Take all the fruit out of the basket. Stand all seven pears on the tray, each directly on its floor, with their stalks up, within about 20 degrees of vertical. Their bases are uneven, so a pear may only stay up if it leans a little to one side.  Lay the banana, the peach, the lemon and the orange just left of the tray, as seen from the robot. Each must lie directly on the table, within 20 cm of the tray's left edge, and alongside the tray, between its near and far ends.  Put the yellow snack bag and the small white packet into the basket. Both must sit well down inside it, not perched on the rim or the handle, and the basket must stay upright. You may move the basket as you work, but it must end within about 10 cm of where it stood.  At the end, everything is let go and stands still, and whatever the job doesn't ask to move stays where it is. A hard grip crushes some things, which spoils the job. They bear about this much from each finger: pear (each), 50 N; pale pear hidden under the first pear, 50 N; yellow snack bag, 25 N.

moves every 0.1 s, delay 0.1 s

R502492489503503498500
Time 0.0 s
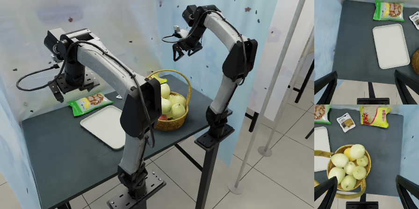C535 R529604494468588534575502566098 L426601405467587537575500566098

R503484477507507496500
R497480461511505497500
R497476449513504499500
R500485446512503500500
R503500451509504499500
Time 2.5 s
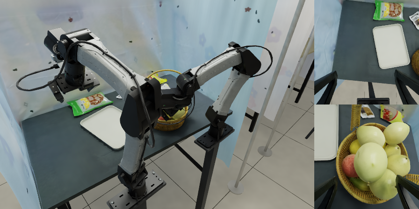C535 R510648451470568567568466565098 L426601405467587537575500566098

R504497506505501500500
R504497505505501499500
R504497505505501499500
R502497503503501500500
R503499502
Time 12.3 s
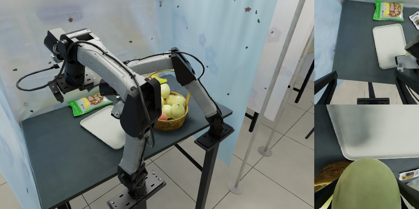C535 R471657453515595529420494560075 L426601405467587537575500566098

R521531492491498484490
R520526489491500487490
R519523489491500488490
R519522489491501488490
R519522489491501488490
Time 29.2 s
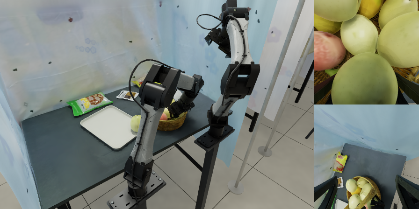C535 R571593489502575566575542449097 L523665461477588542577490563077

L495474504504499502493
L495469504504499502493
L495463504504499502493
L496457507506499502490
L498455509507499501490
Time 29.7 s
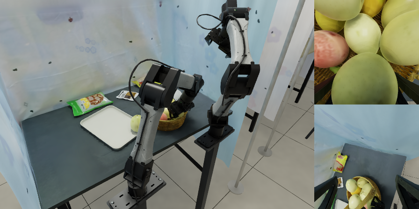C535 R571593489502575566575542449097 L523664459476589539577493563077

L499456509507499500490
L498461508507499500490
L498465508507499500490
L497469507508499500490
L497469508508499500490
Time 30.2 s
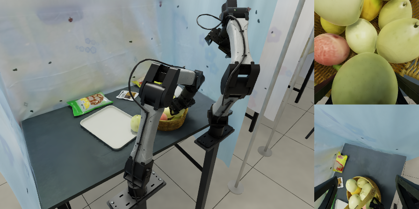C535 R571593489502575566575542449097 L523660459476590538577494563077

L497469509509499500490
L497469509509499500490
L497470509509499500490
L497473508508499500490
L497481506506499501490
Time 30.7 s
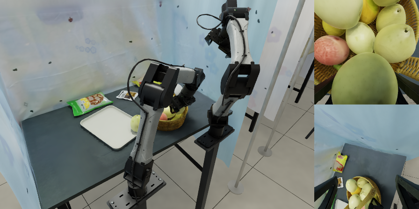C535 R571593489502575566575542449097 L524656460477589541577491563077

L497492504503499502490
L497501501
L498504500
L500505500
L500505500
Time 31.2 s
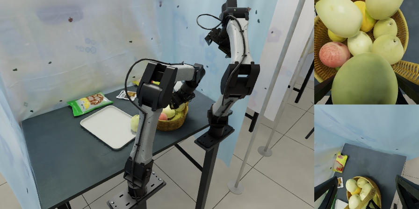C535 R571593489502575566575542449097 L522651461476586544577489563077

L501505500
L501505500
L501504500
L501504500
L501504500
L500504500
L501504500
L500504500
L500504500
L500504500
L501504500
L501503500
L500502500
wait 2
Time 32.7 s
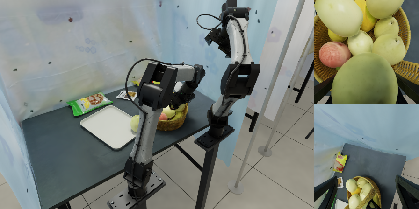C535 R571593489502575566575542449097 L522652461475587543577490563077

hold
L497496494500498499490
L493492487499496499490
L481489475498491499490
L469486464497486499490
L451474460498481498490
L437463462499477497490
L426457471501474497490
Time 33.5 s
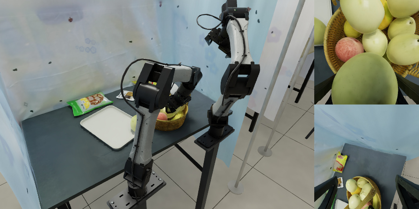C535 R571593489502575566575542449097 L514651454471588538569492572077

L422458474500474497490
L424462477499475497490
L427463479499476496490
L431459485502476494490
L434455490505477493490
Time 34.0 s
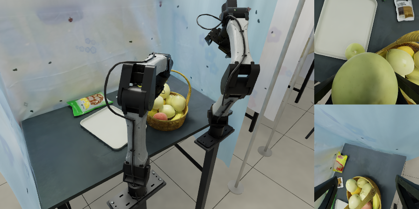C535 R571593489502575566575542449097 L483638450462588527540489591077

L435454492508477493490
L435457493508478492490
L435463495509478492490
L434470499509479492490
L433490505508479492490
